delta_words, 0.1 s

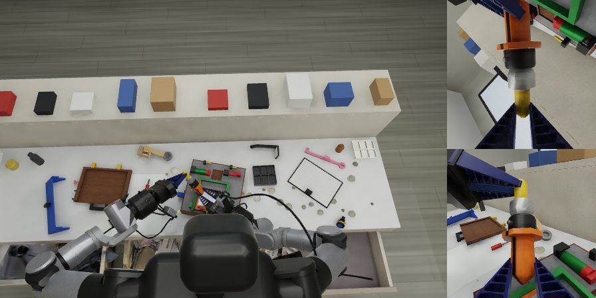R -86 1198 367, -80 5 59, 59 11 80, 26. L -147 1128 411, 71 29 64, -62 70 37, 17. Camera 1341, 1 91 42, 100 -1 0

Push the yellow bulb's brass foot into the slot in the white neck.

R tipaway 0 close 26 L right 1 down 2 near 1 tipaway 0 close 17
